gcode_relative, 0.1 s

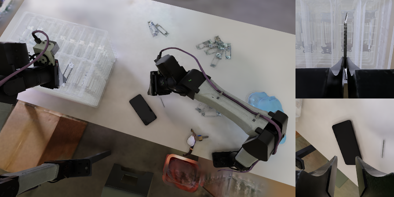R 328 -22 142, 28 49 -82, 17 -87 -46, 34. L 370 337 245, 56 -18 -81, -30 -95 0, 4. Camera 126 12 788, 25 -1 -97, -6 -100 0

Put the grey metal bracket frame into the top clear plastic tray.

T1 G91 G1 X1.6 Y-7.4 Z-9.4 A-5.3 B0.5 C1.5 S31.8
T2 G91 G1 X-0.3 Y0.1 Z-3.8 A0.0 B0.0 C0.0 S0.0
